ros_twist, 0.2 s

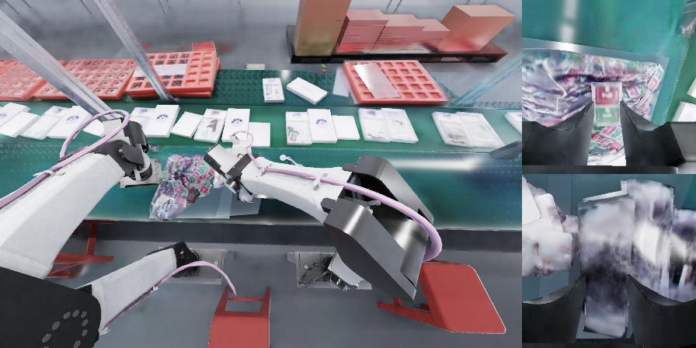R 286 68 54, 57 4 -82, 9 -100 2, 48. L 263 371 113, 17 56 -81, 93 18 32, 30. Camera 53 -1 571, 45 1 -90, 3 -100 0

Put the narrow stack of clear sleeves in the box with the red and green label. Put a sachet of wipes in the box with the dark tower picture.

right_twist: {linear: {x: 0.052, y: -0.038, z: 0.084}, angular: {x: 0.11, y: -0.07, z: 0.00}}
right_gripper: {position: 0.035}
left_twist: {linear: {x: 0.163, y: -0.039, z: -0.007}, angular: {x: 0.22, y: 0.11, z: -1.18}}
left_gripper: {position: 0.026}
